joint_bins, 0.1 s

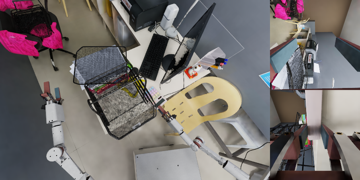R joints 119 -97 -144 -37 43 -23 72, 626 101 15, 84 54 -11, -9 -6 -99, 27. L joints -106 -91 49 -84 -68 29 -12, 764 702 220, 98 21 0, 0 0 100, 78. Torso joints 571. Base. Head 20 38. Camera 533 355 796, 29 -12 -95, -10 -99 9

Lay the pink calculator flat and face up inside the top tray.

128 128 128 127 128 128 128 58 128 128 128 128 128 128 128 253 128 128 128 128 128 128
